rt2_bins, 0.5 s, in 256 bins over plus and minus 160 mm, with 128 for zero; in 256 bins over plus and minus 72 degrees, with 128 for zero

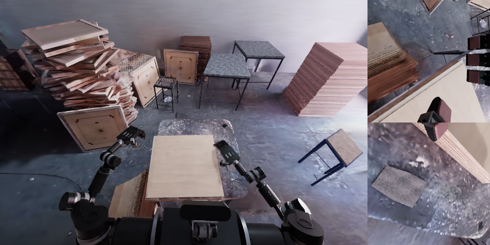R 629 -280 112, 19 79 -58, 92 -36 -18, 117, tips -38 83 168, 67 209 226, 63 236 201, 63 256 169. L 657 470 276, 8 -92 -39, -87 -26 41, 80, tips -28 -96 160, -7 -179 186, -13 -203 163, -13 -221 132. Camera -63 69 1344, 67 2 -74, 4 -100 1

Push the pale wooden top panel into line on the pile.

0 137 145 115 128 128 128 0 127 128 127 128 128 128 128 128 128 128 128 128 128 128 128 128 128 128 89 128 128 128 128 128 128 128 128 128 128 128 128
